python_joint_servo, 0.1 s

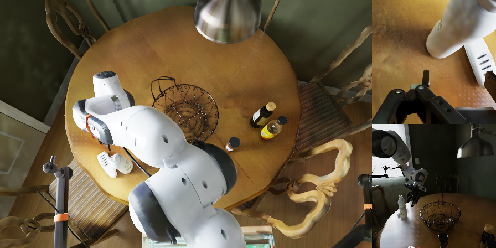R joints 14 38 22 -96 7 111 16, 442 374 100, -50 7 -86, -19 96 19, 72. Camera 220 91 1004, 33 0 -94, -2 -100 0
arm.servo_j([0.245, 0.670, 0.380, -1.677, 0.123, 1.938, 0.275])
arm.gripper.move(0.072)

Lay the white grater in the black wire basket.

arm.servo_j([0.415, 0.988, 0.354, -1.222, 0.042, 1.662, 0.372])
